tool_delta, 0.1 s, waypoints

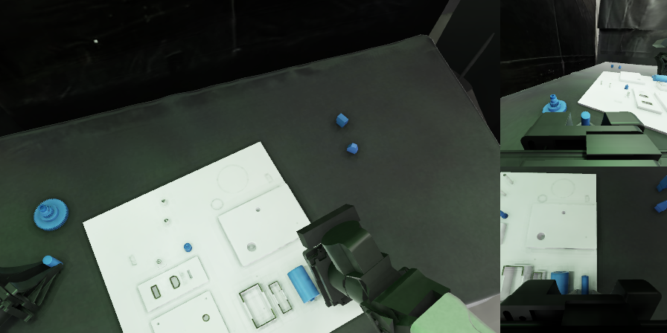R 152 753 132, -24 87 43, 87 0 49, 32. L -344 756 155, 59 10 80, 81 0 -59, 14. Camera 772, 1 90 43, 100 -1 0

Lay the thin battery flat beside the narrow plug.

R508501500500501501499 L501500500500500501496
